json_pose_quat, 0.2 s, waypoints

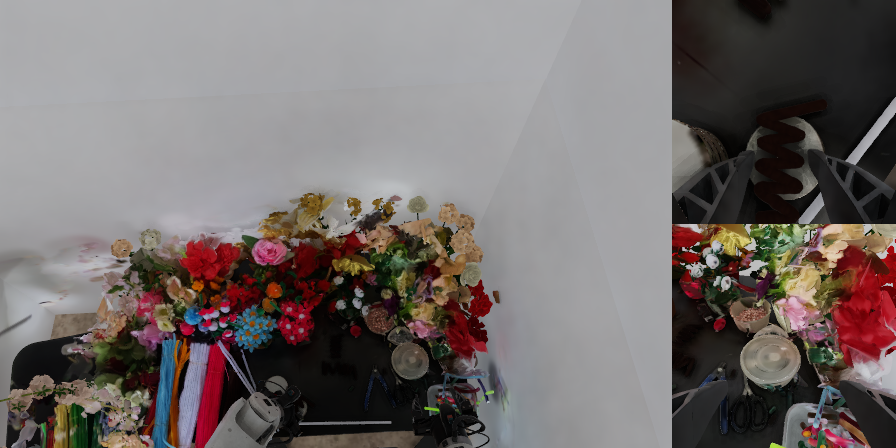R 255 -213 173, 81 9 -58, 14 -99 3, 82. L 273 142 17, 22 -30 -93, -77 -64 2, 40. Camera 28 1 1495, 47 0 -88, -5 -100 -2
{"right": {"position": [0.255, -0.213, 0.173], "rotation": [0.019, -0.886, -0.068, -0.459], "gripper": 0.082}, "left": {"position": [0.273, 0.142, 0.017], "rotation": [0.090, 0.890, -0.415, 0.168], "gripper": 0.040}}

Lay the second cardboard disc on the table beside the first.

{"left": {"position": [0.274, 0.143, 0.021], "rotation": [0.089, 0.889, -0.416, 0.167], "gripper": 0.041}}
